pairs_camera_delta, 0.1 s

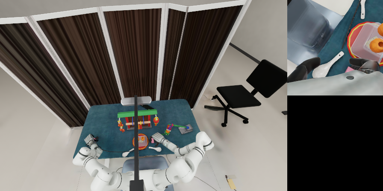R 95 463 1088, -38 81 44, -57 -58 58, 54, tips 0 94 122, -9 137 139, -14 82 80, -29 82 69, -48 84 66. L -528 473 1227, 33 24 91, -82 -41 40, 68, tips -2 83 125, 12 140 140, 14 82 76, 29 81 63, 47 85 58. Camera 1255, -4 -69 -73

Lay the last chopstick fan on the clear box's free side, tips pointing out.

R: rotation rx=-0.1 ry=+0.0 rz=+0.0 grip=+6 thumb thumb_x=+0 thumb_y=+0 thumb_z=+0 index index_x=+0 index_y=-1 index_z=+0 | L: position x=-15 y=+4 z=+0 rotation rx=-1.0 ry=+0.0 rz=+0.6 grip=+6 thumb thumb_x=+0 thumb_y=+0 thumb_z=+0 index index_x=+0 index_y=+0 index_z=+0 middle middle_x=+0 middle_y=+0 middle_z=+0
